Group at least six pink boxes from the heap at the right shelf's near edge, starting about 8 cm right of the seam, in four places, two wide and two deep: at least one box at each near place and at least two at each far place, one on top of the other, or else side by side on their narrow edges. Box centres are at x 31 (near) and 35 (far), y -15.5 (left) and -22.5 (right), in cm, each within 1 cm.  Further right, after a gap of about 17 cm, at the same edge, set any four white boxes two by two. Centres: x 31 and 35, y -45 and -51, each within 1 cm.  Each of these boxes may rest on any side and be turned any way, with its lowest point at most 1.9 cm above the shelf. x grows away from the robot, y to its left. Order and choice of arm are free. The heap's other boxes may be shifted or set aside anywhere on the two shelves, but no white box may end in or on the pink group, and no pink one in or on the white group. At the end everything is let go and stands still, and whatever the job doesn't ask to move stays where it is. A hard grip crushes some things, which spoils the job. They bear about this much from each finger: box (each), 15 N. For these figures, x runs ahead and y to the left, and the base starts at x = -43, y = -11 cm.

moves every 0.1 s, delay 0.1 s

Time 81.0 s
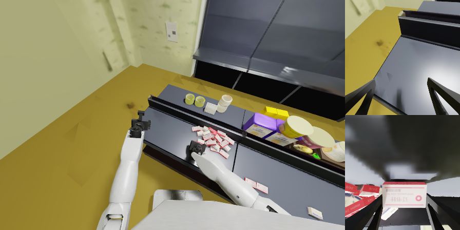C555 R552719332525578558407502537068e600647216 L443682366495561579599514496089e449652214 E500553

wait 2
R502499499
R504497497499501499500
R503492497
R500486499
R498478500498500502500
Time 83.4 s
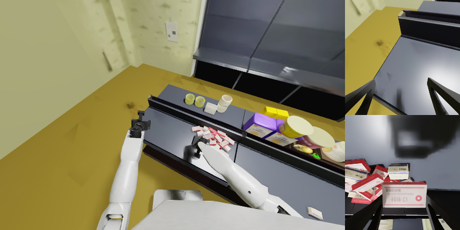C555 R554702329519589542408501539068e606645217 L443682366495561579599514496089e449652214 E500553

R529498476493501503500
R530499473492501503500
R530500472492501502500e531485485
R529500473493500502500e532483486
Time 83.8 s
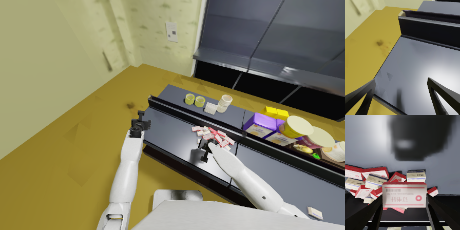C555 R564701320514594532409500541068e614641211 L443682366495561579599514496089e449652214 E500553

R532500474493500502500
R532500475493501503500
R529502472492500503500
R528502471492500503500
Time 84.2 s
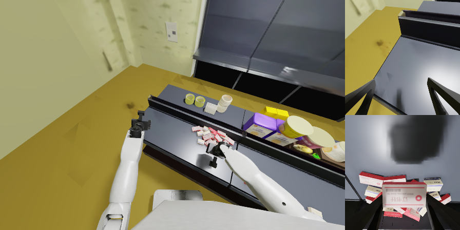C555 R575701309510597522409500541068e625635205 L443682366495561579599514496089e449652214 E500553

R529502473492500503500
R529502474492500503500e530476490
R529502474492501503500e530475491
R532500475493501502500
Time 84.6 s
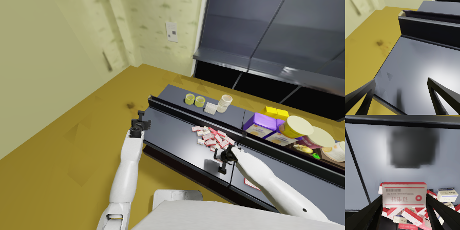C555 R584702298505599510409500542068e634628199 L443682366495561579599514496089e449652214 E500553

R531501474493500502500
R528503472492500503500
R529504472492501503500
R531503473492501503500e527469496
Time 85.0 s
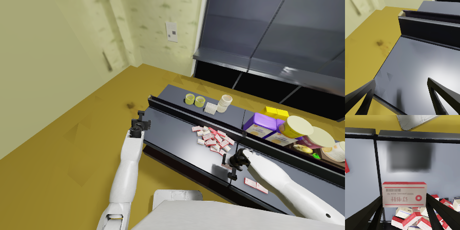C555 R595703288500600500409500542068e643619195 L443682366495561579599514496089e449652214 E500553

R531503473492500503500e528466499
R533503474492500502500
R533503475492501502500
R530504473492501502500
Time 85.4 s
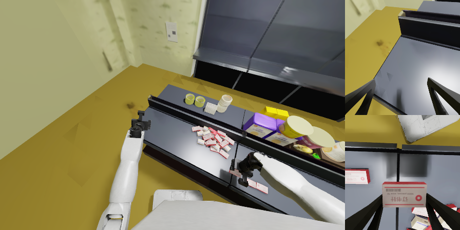C555 R605704277494599489410499543068e653607194 L443682366495561579599514496089e449652214 E500553

R529505472492500502500e522466505
R530504473492500502500e523463508
R534503475493500501500
R536502480496500500500
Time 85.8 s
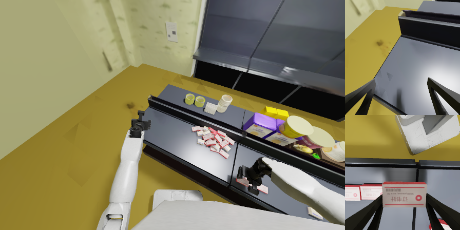C555 R614706266489597478410500544068e660596194 L443682366495561579599514496089e449652214 E500553

R531506475496500501500
R527507472496500500500e514470505
R519505481e511477508
R516506490
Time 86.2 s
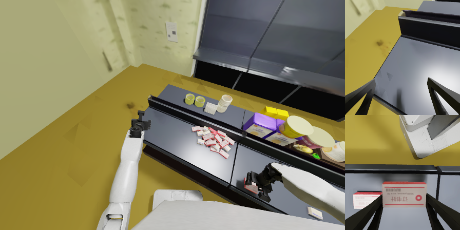C555 R625708255487595472410501544068e664587194 L443682366495561579599514496089e449652214 E500553

R512508500501500500500
R507510495
R502511496
R499511500e498506503
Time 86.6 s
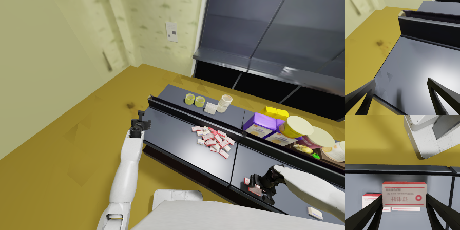C555 R630711254489595472410502544068e665585195 L443682366495561579599514496089e449652214 E500553

R497510501e498505505
R500507507
R502504511
R500506506
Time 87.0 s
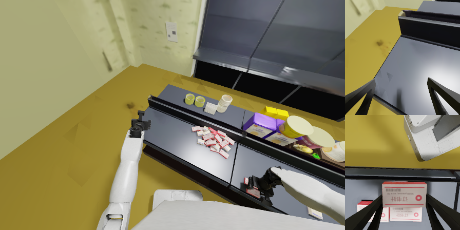C555 R629715252488595471410502544068e664587196 L443682366495561579599514496089e449652214 E500553

R498508502
R498506501e500501505
R498503502e501498506
R502499506
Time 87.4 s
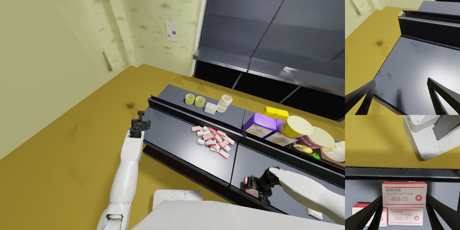C555 R628718251487595471410501544068e664589196 L443682366495561579599514496089e449652214 E500553

R504496509
R502498506
R501499502
hold
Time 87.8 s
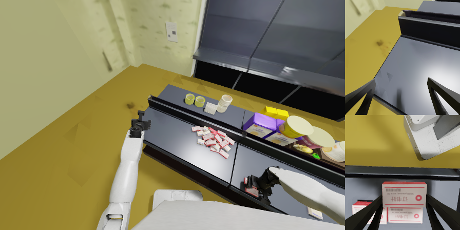C555 R629717253488595472410501543068e664589197 L443682366495561579599514496089e449652214 E500553

hold
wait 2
R500501502
R501503502
R501507503
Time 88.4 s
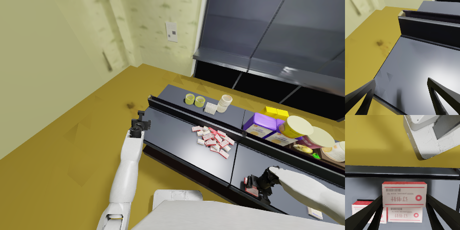C555 R629717254488595472410501544068e664589197 L443682366495561579599514496089e449652214 E500553

R499510502500500501500
R497512500e497507504
R497512499e498506505
R500508503
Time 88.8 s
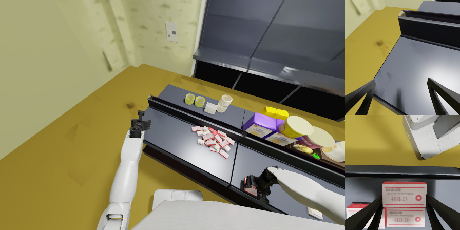C555 R629721253487595471410501544068e663591198 L443682366495561579599514496089e449652214 E500553

R501504508
R499502504501500501514
R498502500500500501514
R499501499500500500509
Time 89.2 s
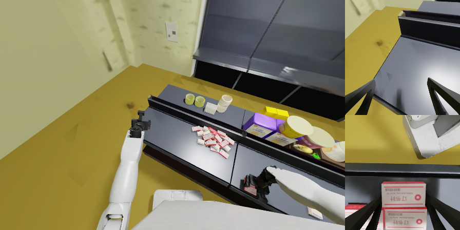C555 R629723255487595473410500544077e662593199 L443682366495561579599514496089e449652214 E500553

hold
R499501499
hold
R499499498
R499496498
R501490498
R502484499e510480508
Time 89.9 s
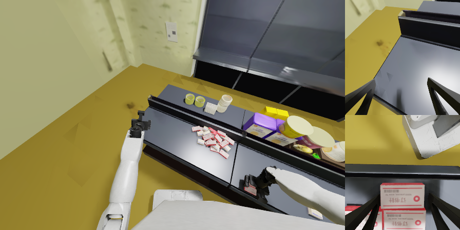C555 R628722254486595473410500544081e663592199 L443682366495561579599514496089e449652214 E500553

R504476501e513472511
R506470504
R505473506
R504481502
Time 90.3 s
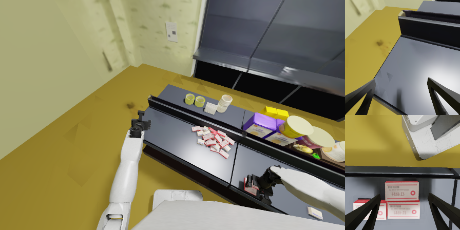C555 R628714255486595473410499544081e667583201 L443682366495561579599514496089e449652214 E500553

R502492497
R500498496
R500500497
R500500498
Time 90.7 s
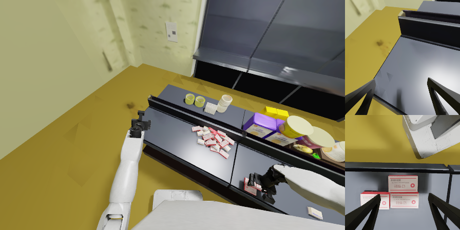C555 R630710255487595473410500544081e668579202 L443682366495561579599514496089e449652214 E500553

R500500498
R500500498
R500500498
hold
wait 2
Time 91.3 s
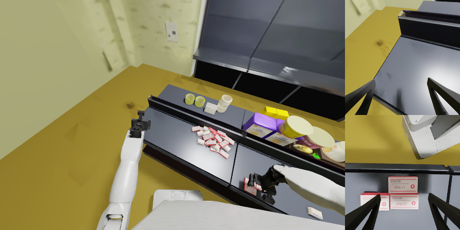C555 R629710255487595473410500544081e668579202 L443682366495561579599514496089e449652214 E500553

hold
R496499506500502499500
R493498511501504499500
R484496520502508499500
R478494525502512499500
R474494530503513499495
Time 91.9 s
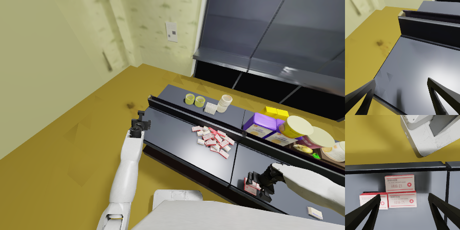C555 R627709258487596474414503551081e667582202 L443682366495561579599514496089e449652214 E500553

R474494530502514498495
R473495529502514498494
R472495531503514498494
R473495530503514498494
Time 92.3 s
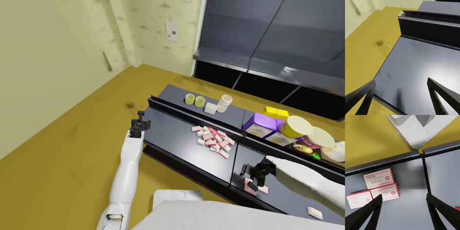C555 R618708269487597478426505568073e664589203 L443682366495561579599514496089e449652214 E500553

R472496530502514498494
R473496529502514498494
R472497531502514499494e486524511
R474497530502514498494e486523512
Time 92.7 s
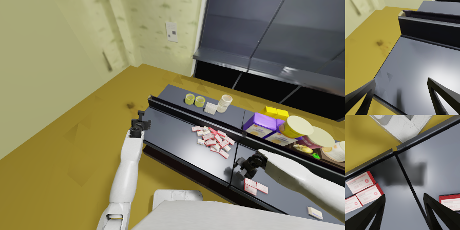C555 R608706279487598482442507581063e659599205 L443682366495561579599514496089e449652214 E500553

R475495533503514497494
R474496533503515498495
R473497530502514498500
R473498530502514498500
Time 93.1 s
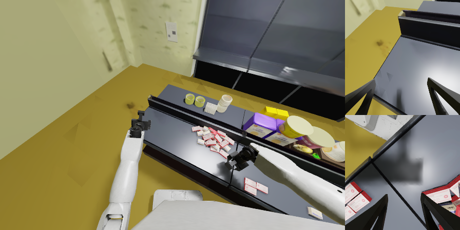C555 R599705289488598486460508591055e653609209 L443682366495561579599514496089e449652214 E500553

R473498530503514497500
R473498530502514497500
R473497530502514498500
R472497531503514498500
